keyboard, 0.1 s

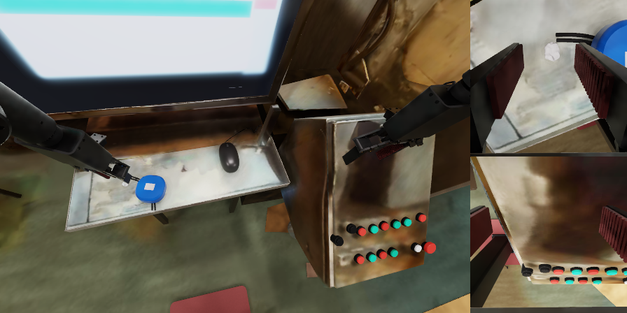R 352 391 236, -3 100 4, 98 2 19, 86. L -259 491 208, 2 99 13, 98 0 -20, 44. Camera 544, 8 86 50, 100 -10 0

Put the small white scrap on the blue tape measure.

L> w1 z2
